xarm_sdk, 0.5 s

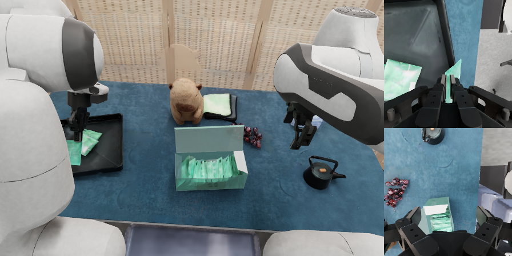R 330 -249 309, 0 2 -100, -100 0 0, 85. L 421 407 129, -57 9 -82, -82 0 57, 6. Camera -129 15 832, 66 0 -75, 4 -100 3
right.set_servo_cartesian([329.9, -248.6, 308.6, -179.9, 1.1, -90.2])
right.set_gripper_position(849)
left.set_servo_cartesian([421.4, 407.0, 129.5, 144.9, 4.0, -92.8])
left.set_gripper_position(58)

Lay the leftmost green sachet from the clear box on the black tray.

left.set_servo_cartesian([435.3, 457.3, 81.8, 136.7, 5.8, -83.2])
left.set_gripper_position(1)
